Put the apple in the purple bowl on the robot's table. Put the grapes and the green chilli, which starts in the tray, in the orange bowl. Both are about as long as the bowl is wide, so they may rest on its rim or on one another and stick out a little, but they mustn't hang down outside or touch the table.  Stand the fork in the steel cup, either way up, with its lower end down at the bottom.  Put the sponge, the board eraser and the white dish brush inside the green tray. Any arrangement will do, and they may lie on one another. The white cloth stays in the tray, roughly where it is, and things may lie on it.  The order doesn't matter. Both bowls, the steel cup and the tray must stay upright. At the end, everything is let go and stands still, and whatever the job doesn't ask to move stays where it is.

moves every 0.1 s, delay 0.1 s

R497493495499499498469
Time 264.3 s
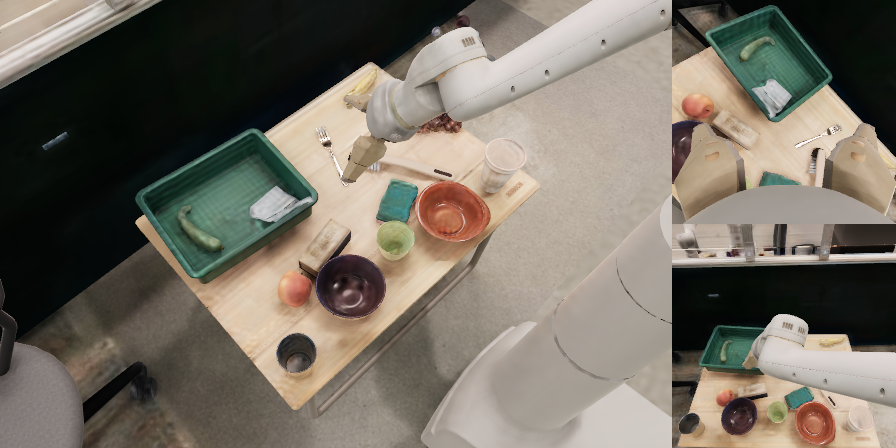C559 R503693408441578522497525403140e630602396

R494485490499499495469
R484486478498497491481
R477493468496495487500
R470514457494494482500
R466531451494493479500
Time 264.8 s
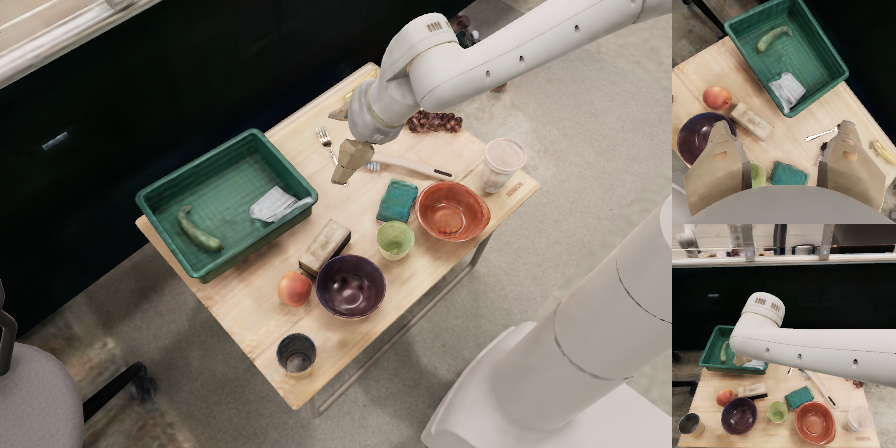C559 R494693393461591513509518402110e609607401

R464545445493492478500
R464549447493492477500
R469551454494493480500
R473550461495495484500
R483550475497497488500
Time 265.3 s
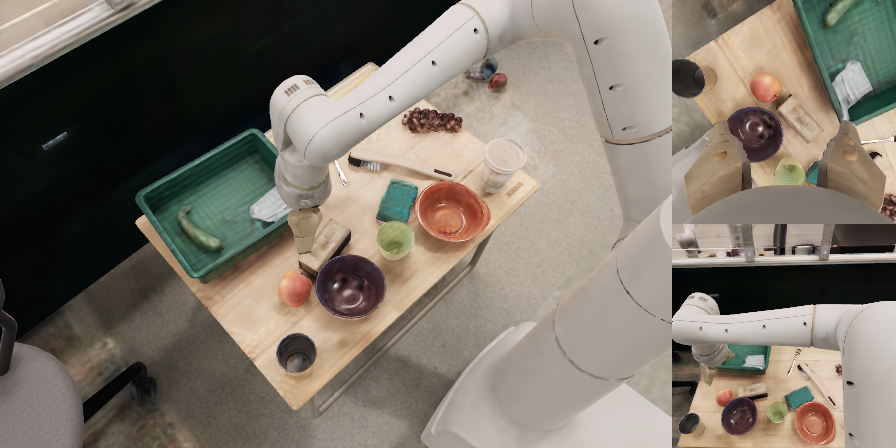C559 R480714372492600501523503403110e572620409

R489551483498498492500
R496550494499500496500
R499550498e483518503
R502551501e486518503
R502551501
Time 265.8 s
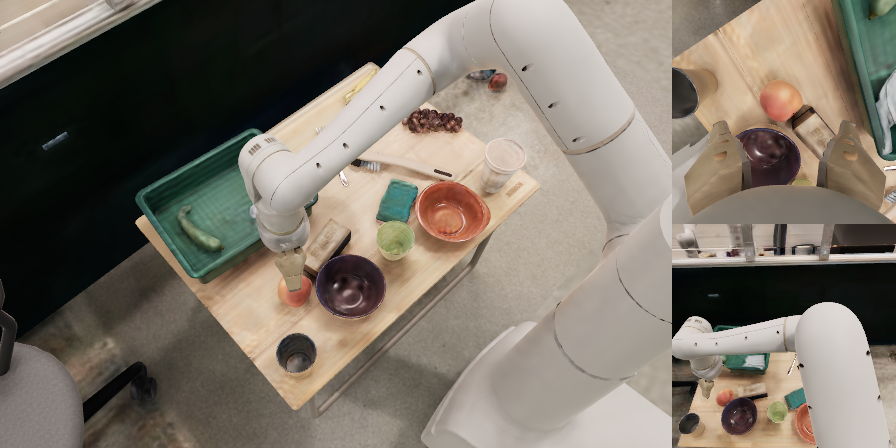C559 R476742368498600499524500403110e555634410

R502540500
R502528499
R501513499
R501506500
R500501500
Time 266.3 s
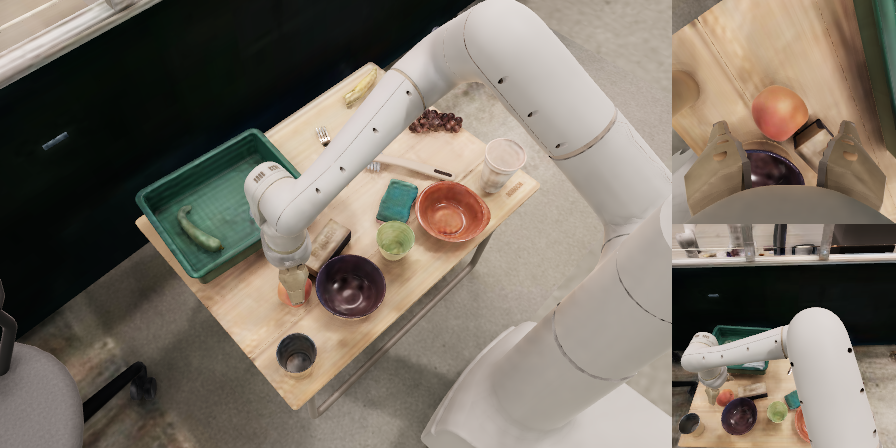C559 R477751368499600499524499403110e551640411

hold
R500509499
R500517499
R502525499
R502528498
R502524498
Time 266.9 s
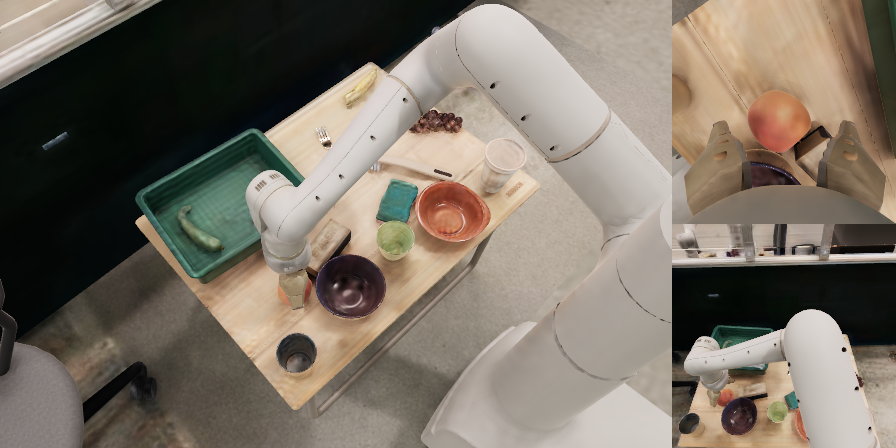C559 R477760368498600499524500403110e549643411

R502518499
R501512500
R501510500
R501505500
R501502500
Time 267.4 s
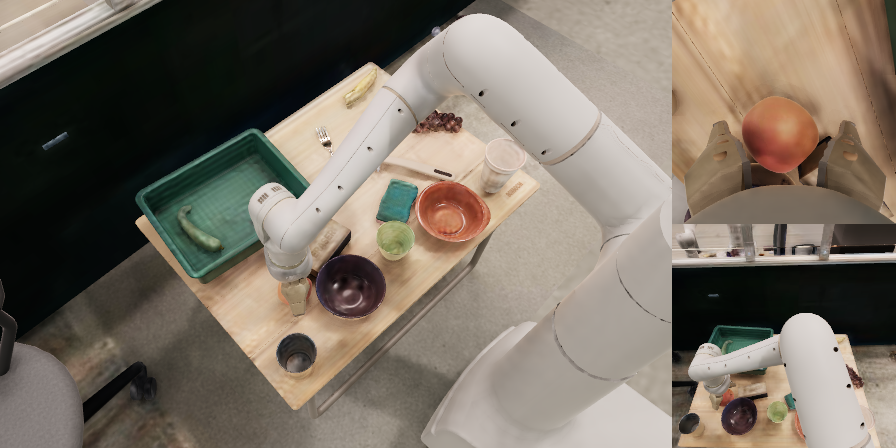C559 R477765367499600499524499403110e547647411

hold
hold
R500501500500500500460
R500501500500499500460
R500501500500499500460
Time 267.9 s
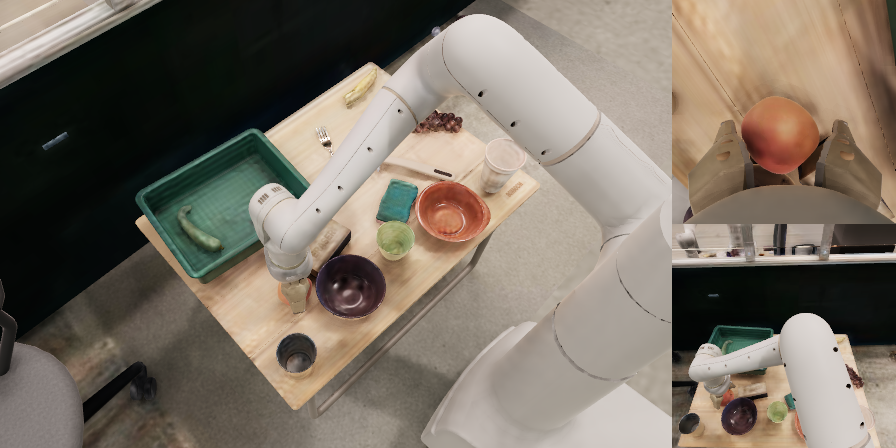C559 R477765367499600499525499403083e547647411

R500500500500500500460
R500500500500500500460
R500500500500500500460
R500496500
R500492500
R500480500
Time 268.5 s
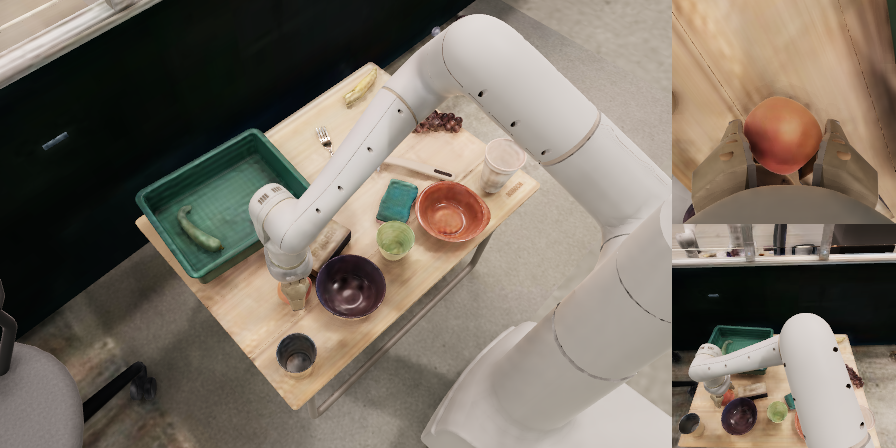C559 R477764367499600499525499403082e547645411

R500470500
R499470500
R499476500
R499486500
R499494501
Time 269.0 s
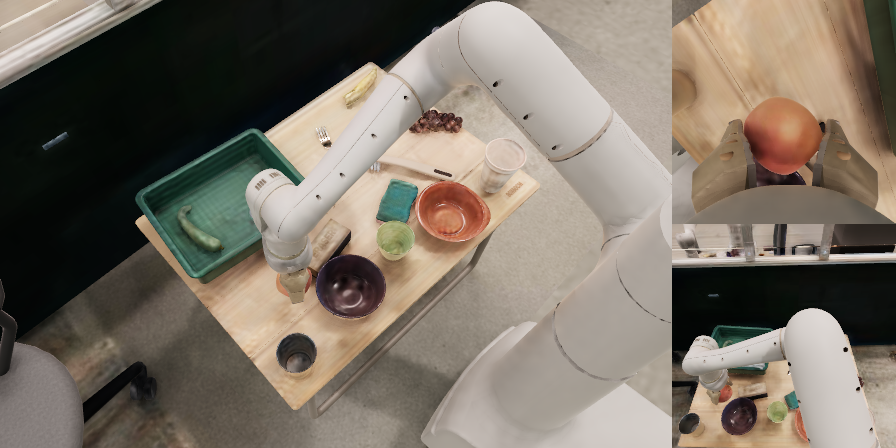C559 R477754367499600499525500403082e550640411

R499498500
R499498500
R499498500
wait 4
R504491500
R507483500
R516477499
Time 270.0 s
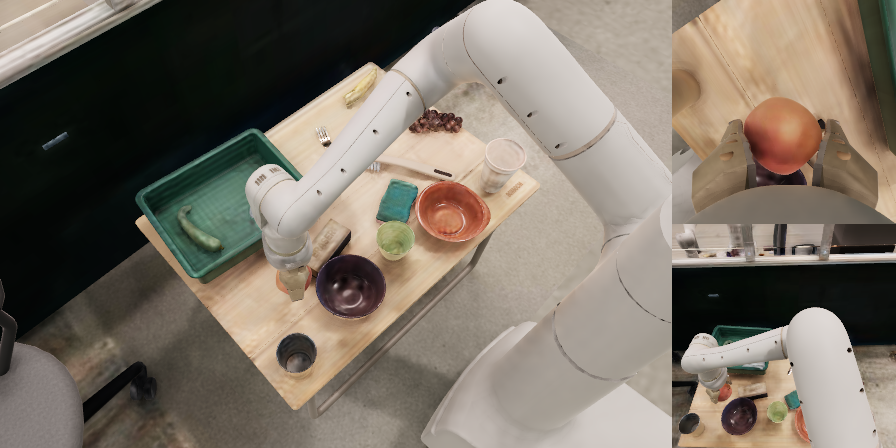C559 R478750367499600499524499403082e553638411

R523475498
R532484499
R538495498
R542513497
R542525497
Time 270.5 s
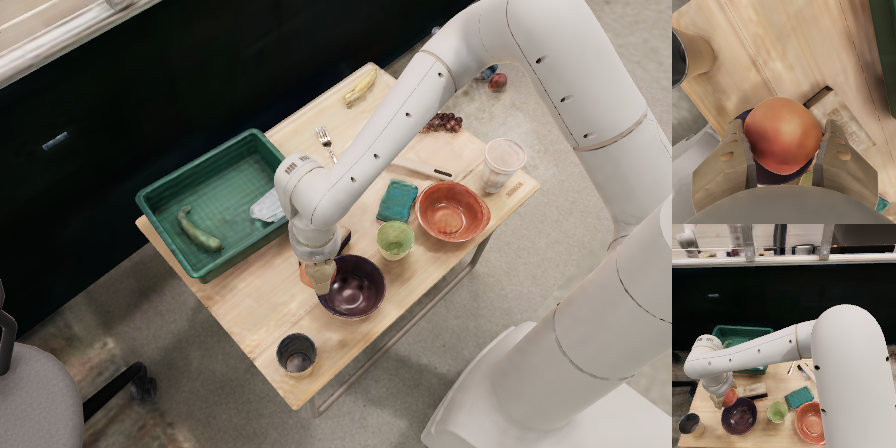C559 R496746366498600499524500403082e564632414

R537532498
R530532498
R520526497
R514520498
R507514499
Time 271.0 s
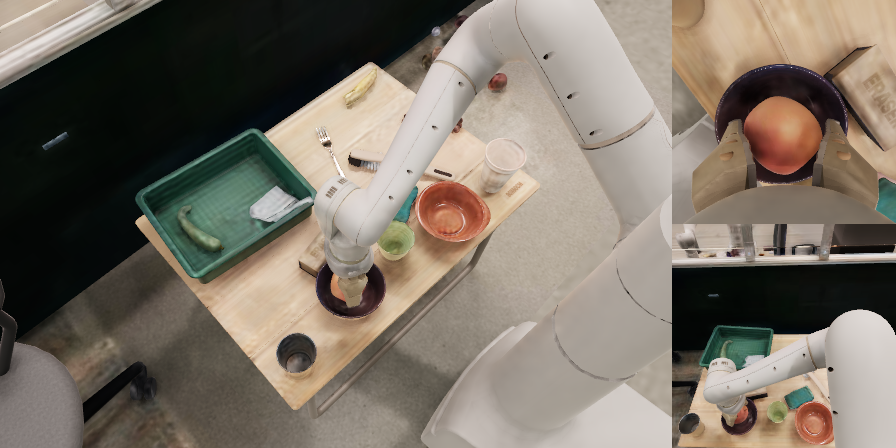C559 R506757365498600499525500403082e568634416

R504511500
R502507500
R502504500
R502502500
R502502500
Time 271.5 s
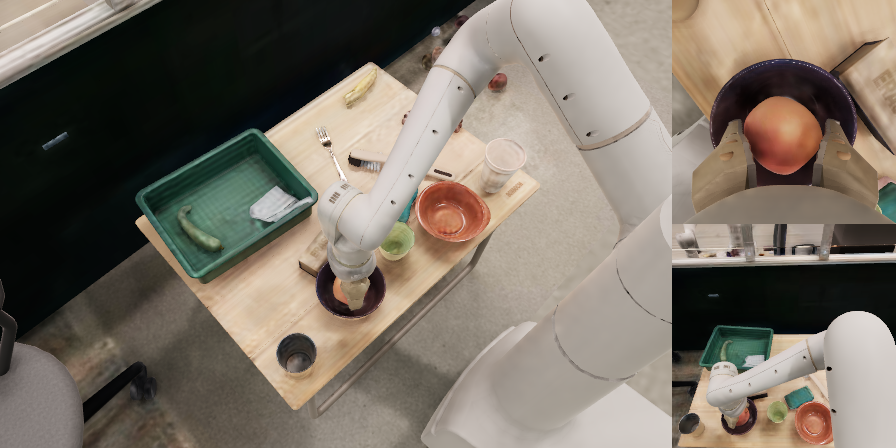C559 R507760365499600499525499403082e567636417

R502502500
R501502500
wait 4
R500500499500500500514
R500499500500500500510
R500499500500500500508
R500498500
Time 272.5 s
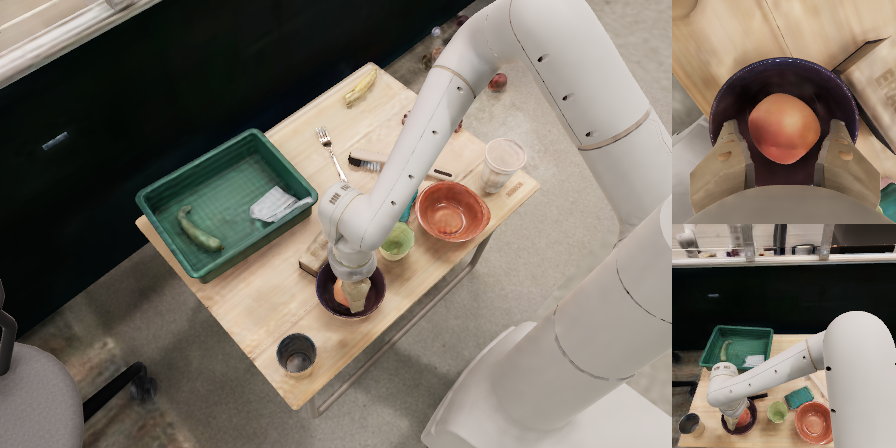C559 R507760365499600499525499403091e568635417

R500490500
R500482500
R493464503500502501500
R486451506500504501500
R469453512500510502500
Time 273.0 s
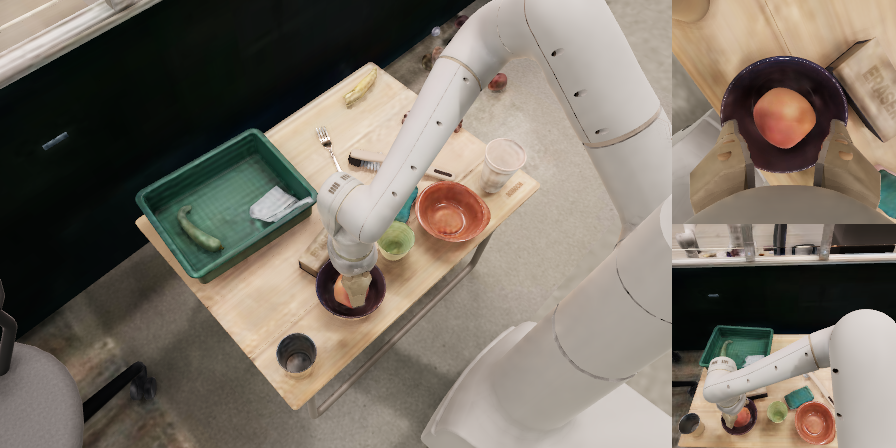C559 R505748366499600499523499403091e569632415

R458464517500514501500
R447480522500517501500
R440492525500520501500
R439500526500520501500
R438500526500520501500
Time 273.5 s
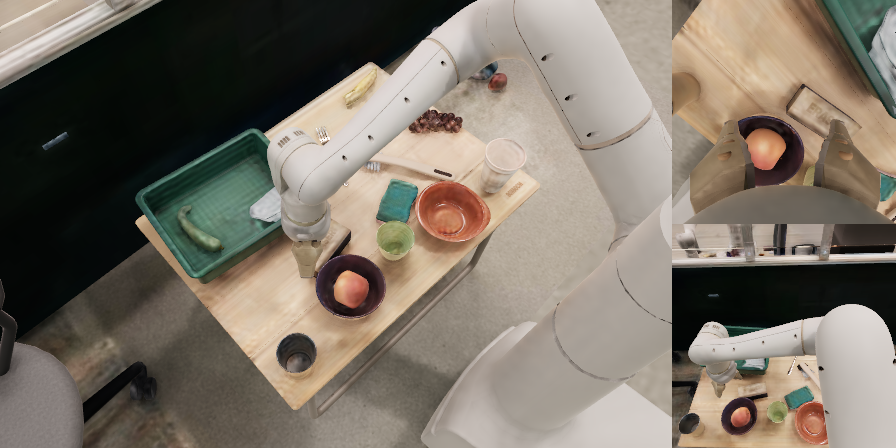C559 R476738378497600500488499401091e559633411

R438500526500521501500
R438500526500521501500
R438500526500521501500
R438500526500521501500
R438501526500520500500
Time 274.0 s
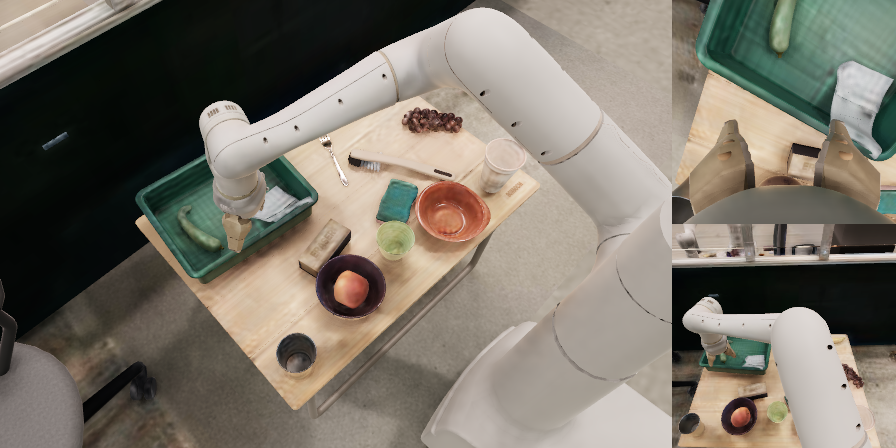C559 R448738390495600501456499410091e541643405

R438501526500520501500
R445513522500518501500
R453523520500516501500
R468527514500511500500
R480522509500507500500
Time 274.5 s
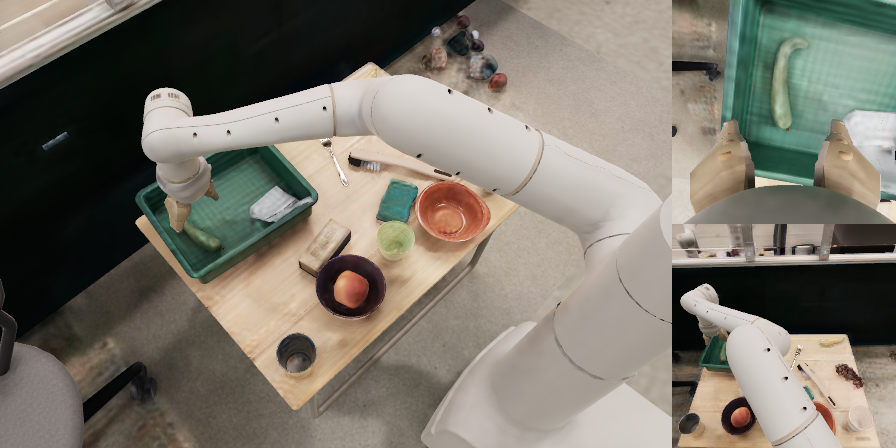C559 R422746401495600503431498427091e521659394

R491511505500504500500e489509491
R497503502e496499496
R500499503
hold
hold
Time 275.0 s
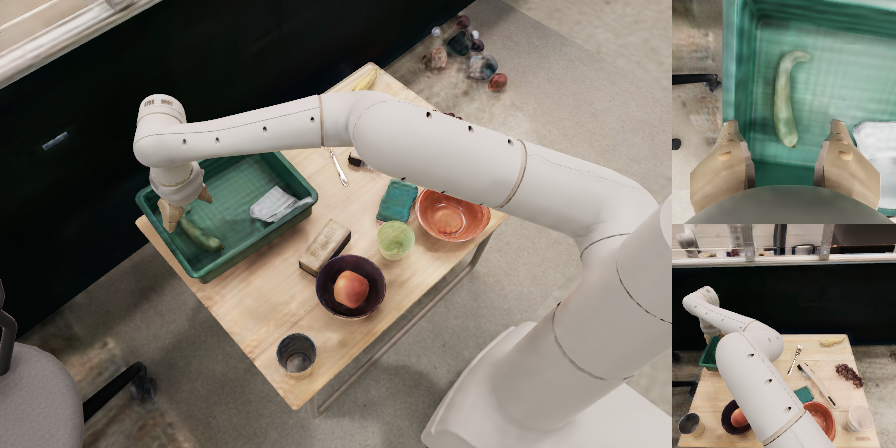C559 R421749402495600503430499429091e517663391

hold
hold
R500507500499500500460
R500514500499500500460
R500530500500500500473
R500539500500500500492
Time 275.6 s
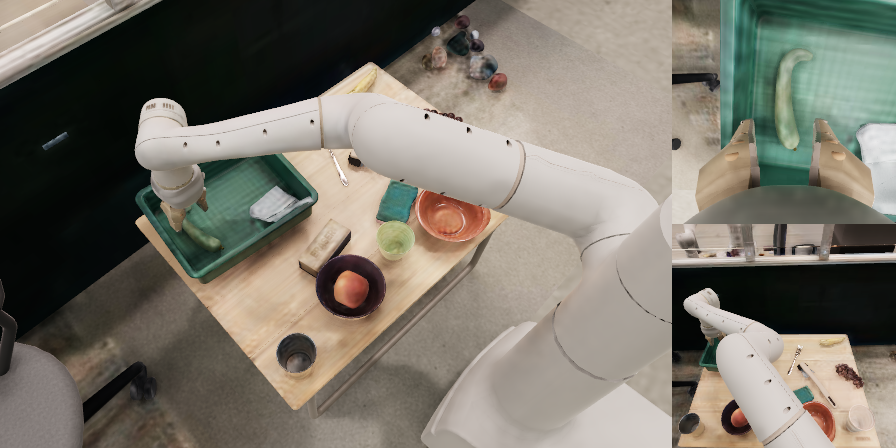C559 R420754402494600503430498429052e516666391

R502538499
R502531500
R500521500
R500517500
R499511500
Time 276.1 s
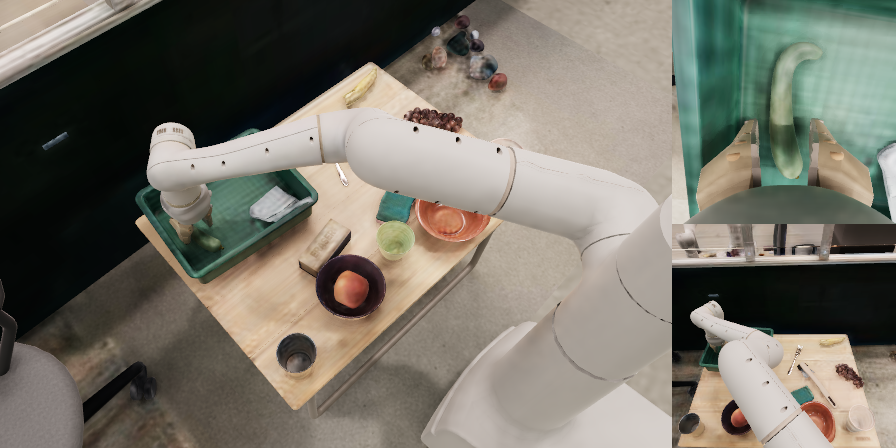C559 R421768402495600502430498429051e515673391

R499509500
R499505500
hold
hold
hold
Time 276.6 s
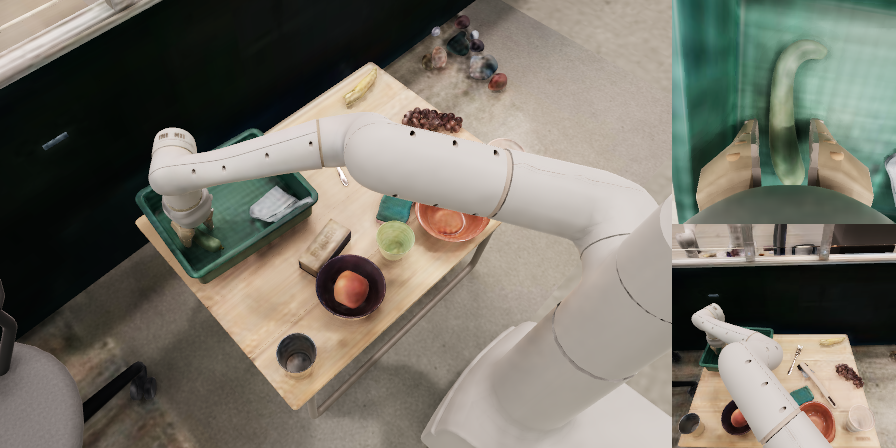C559 R420770402495600502430498429051e515675390

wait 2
R500499500500500500460
R500499500500500500460
R500499500500500500464
R500499500500500500474
R500498500500500500475
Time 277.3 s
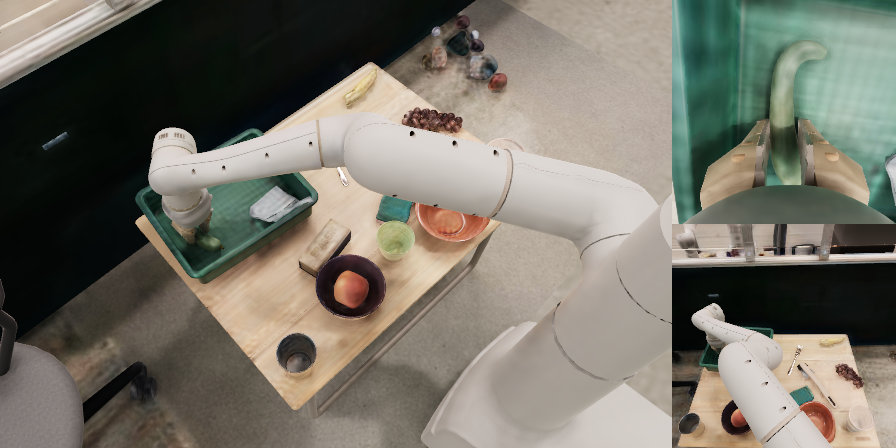C559 R420770402495600502430498429027e515675390

R500498500500500500475
R500496500
R501494500
R501482500
R501472500
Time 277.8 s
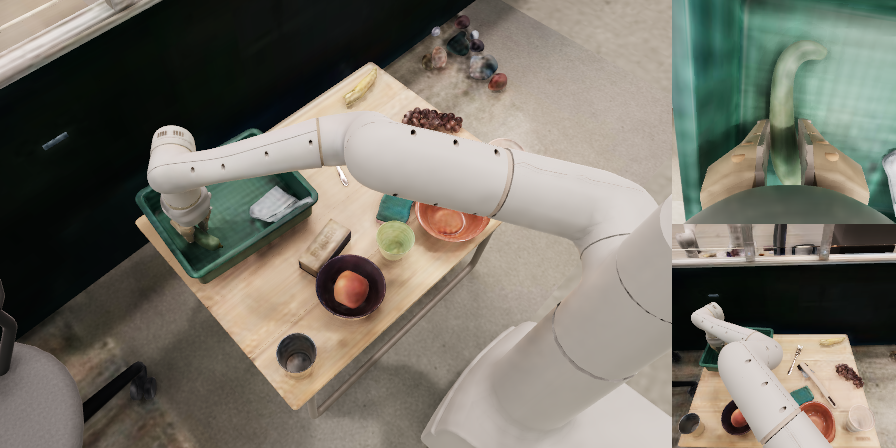C559 R420767402495600502430498429026e515673390

R500471500
R501478500
R502490499
R501497499
R502501499
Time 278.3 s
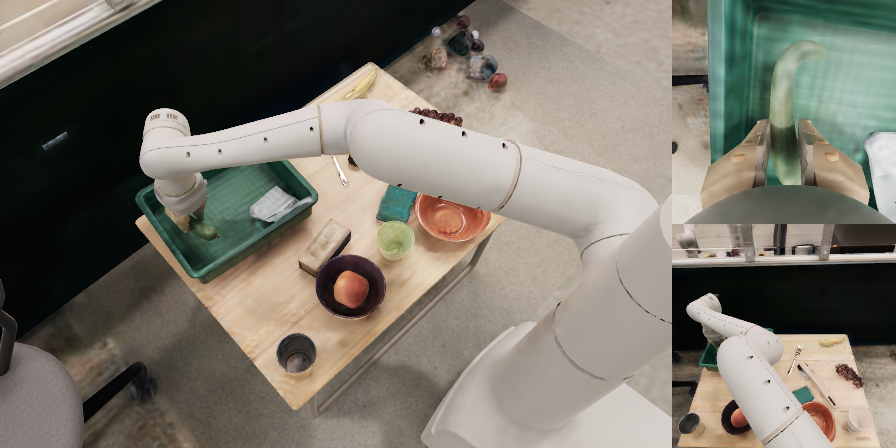C559 R420757402494600503430498429026e517667391

hold
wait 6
R507491500500499500490
R515483501501498501490
R530463504501497502490
R545450503501496502490
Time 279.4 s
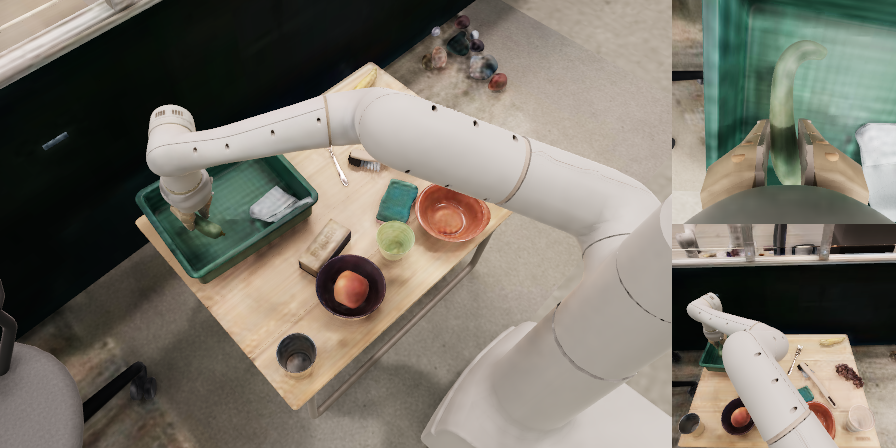C559 R428751401495600503432498427026e525658397

R557447505502495503490
R565455504502494503490
R569472504502494503490
R568486504502494503490
R570496504502494502490
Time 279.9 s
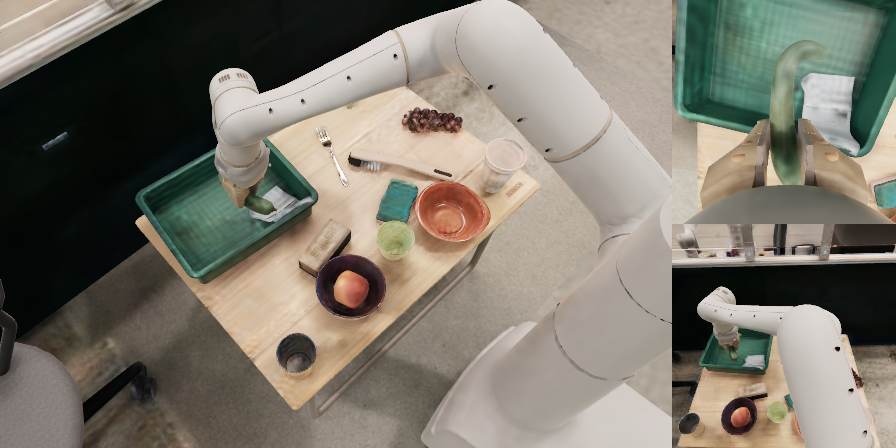C559 R463733404489599505440497420026e560632411

R569498504502494502490
R569499504502494503490
R568499504503494503490
R569499505503494502490
R569499504502493502490
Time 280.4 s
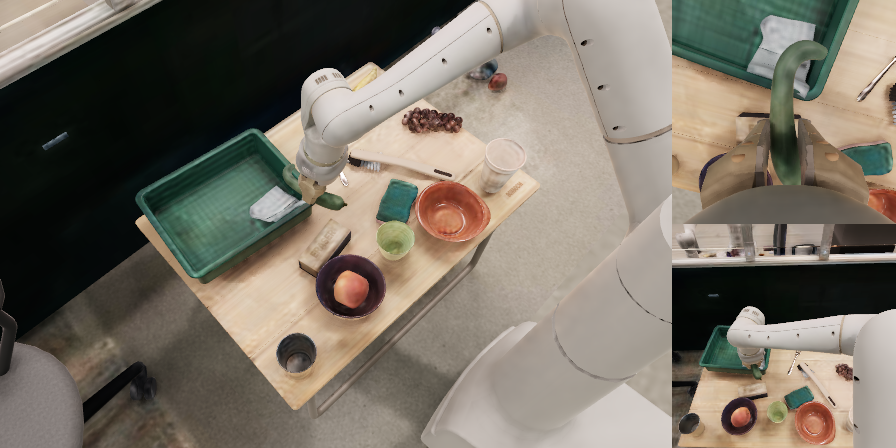C559 R498733405484598507449498414026e592619414

R569500504502494503490
R569501504502494503490
R569512504502494503490
R570523504502495502490
R571537504502494502490
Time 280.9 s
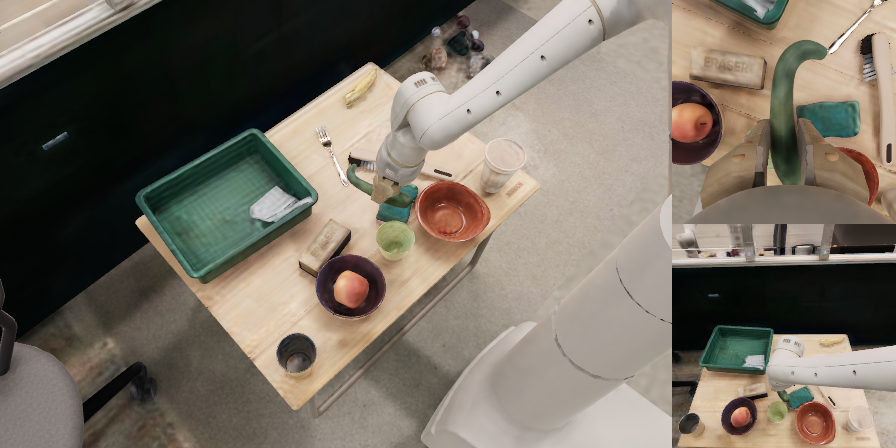C559 R533739407478597509459499409026e622613410

R569545504502494502490
R564543502501495501490
R557536502501496501490
R540525502
R527519500500499500490
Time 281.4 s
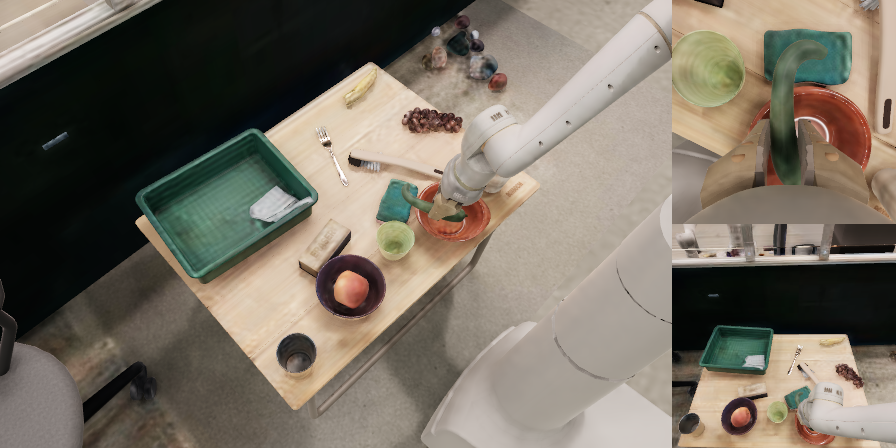C559 R559755409475596510465501406026e637615408

R511513500
R505511500
R500506500
R500502500
hold
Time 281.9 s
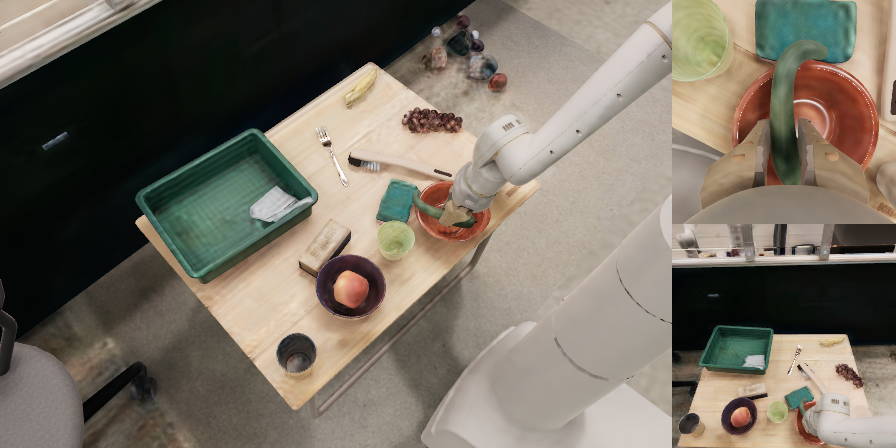C559 R561759408474596510466500406026e639618409

hold
R500500501500500500524
R500500501500500500524
R500499501500500500520
hold
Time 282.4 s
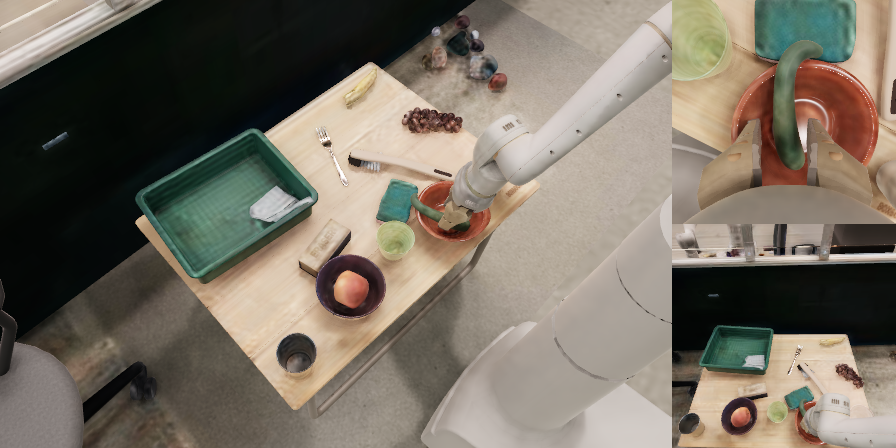C559 R562759409475596510466500406049e640617408

R499490500
R499482500
R498473508
R498469514500498500500
R496479531500497498500
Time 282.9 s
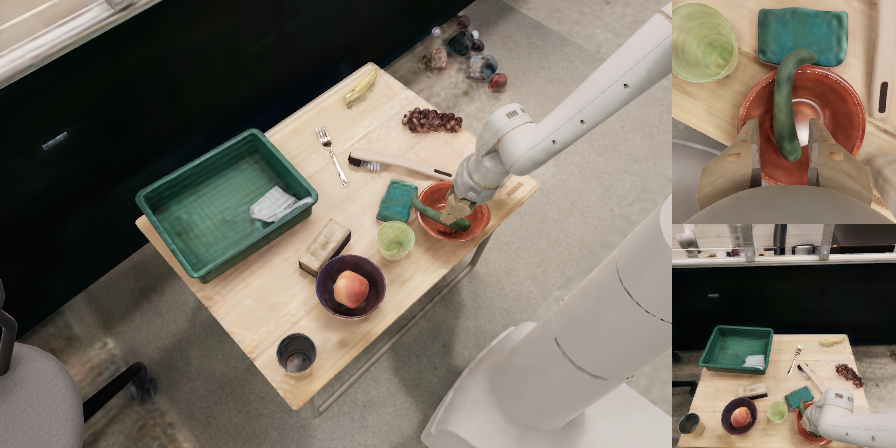C559 R562750411475596508468500405049e640612405

R494491543500496496500
R493498555499496495500
R493500563499495495500
R493501567499495495500
R493501566498495494500
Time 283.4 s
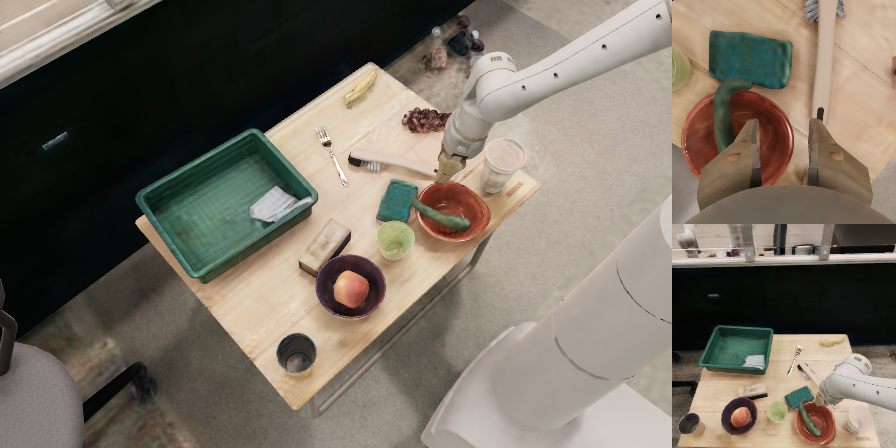C559 R559748438483598505479501402049e635614410

R493501566498495494500
R492501567499495495500
R492501567499495495500
R492501566499495494500
R493504558499495495500
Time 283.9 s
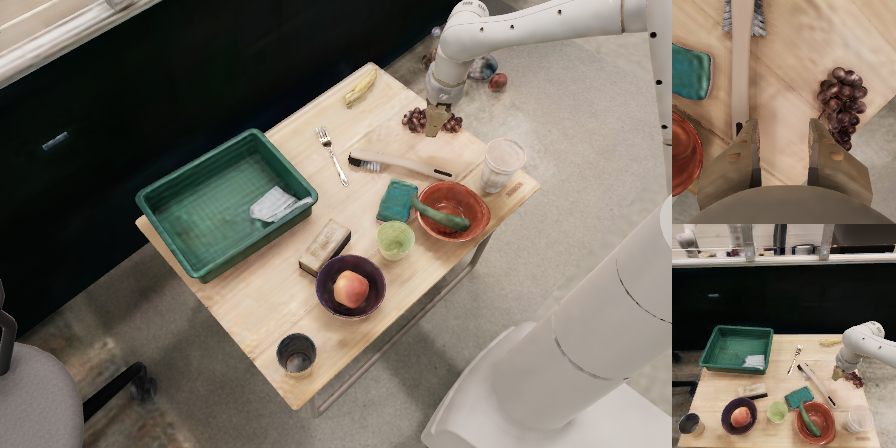C559 R555748475494600501491501400049e623628422

R494506550499496496500
R497512534499497497500
R497517522
R499513509
R500505502
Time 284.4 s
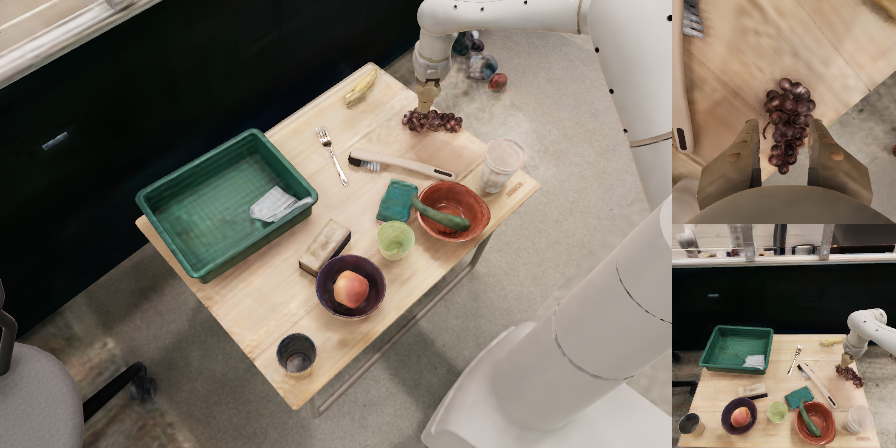C559 R554753488498600500495500400049e614637429

hold
hold
R500506500500500499540
R500513500500500499540
R500527500499500500540
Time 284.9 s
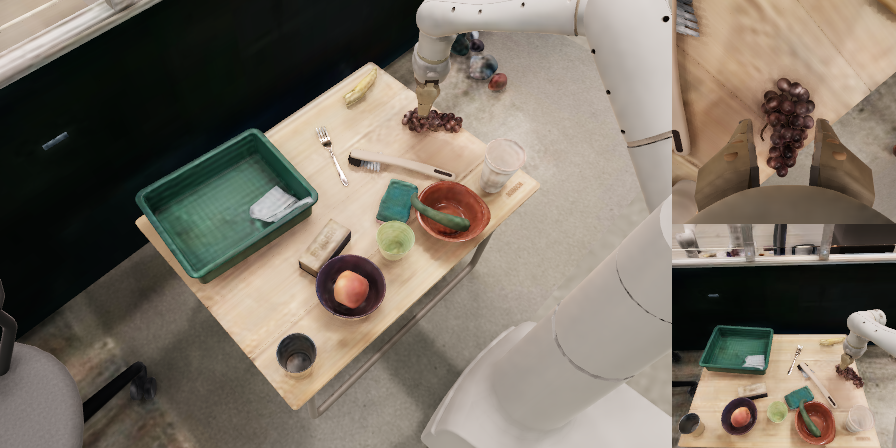C559 R554755488499600500495500400081e613639430

R501536501500500500527
R502534500500500500515
R501527499500500500505
R500520499
R500515500
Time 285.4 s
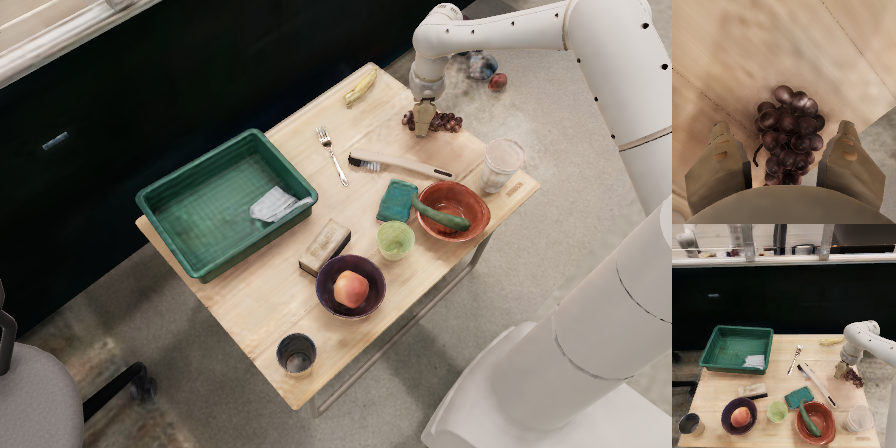C559 R554769488499600500495500400108e611646433

R500510500
R500508500
R500504500
hold
hold
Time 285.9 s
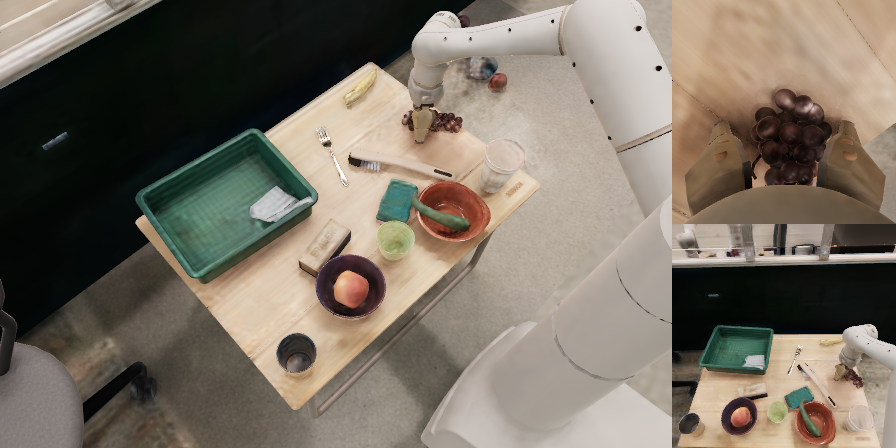C559 R554772488499600500495500400108e610648433

hold
R500500501500500500460
R500500501500500500460
R500501501500500500460
R501503499499500500460
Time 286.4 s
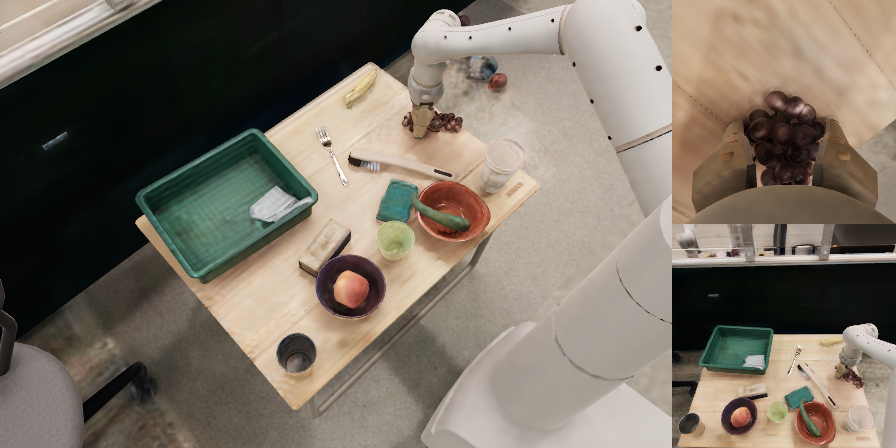C559 R554772488498600500495500400079e610648433

R501503499499500500460
R501503499500500500460
R501503498500500499460
R501499498
R501495498
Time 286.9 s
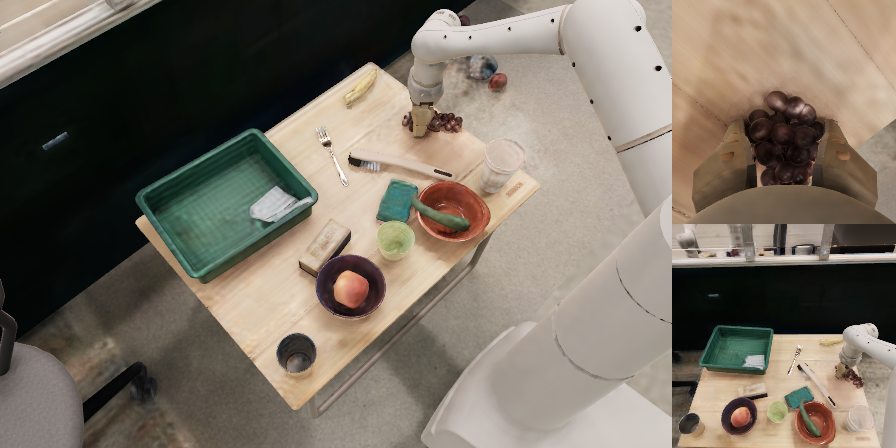C559 R554772488498600500495500400079e611648433

R501482498
R501470499
R499468501
R499475499
R499486498
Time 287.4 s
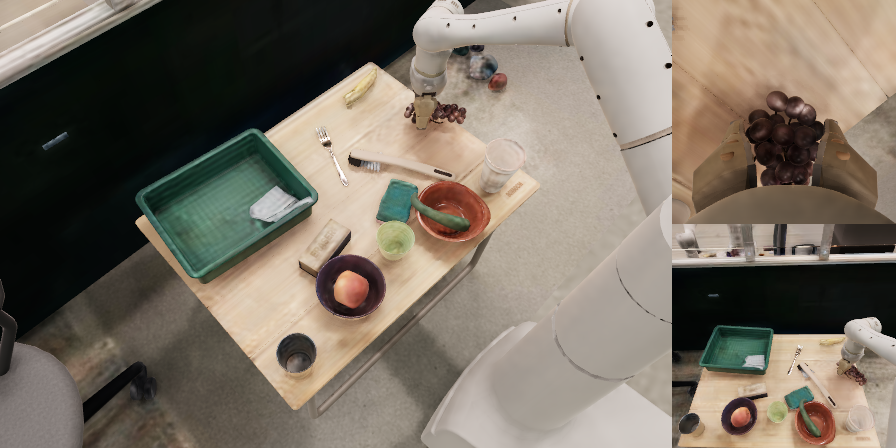C559 R554762488499600500495500400079e612643431

R500493498
R500498498
R499497499
R499497499
R499497499
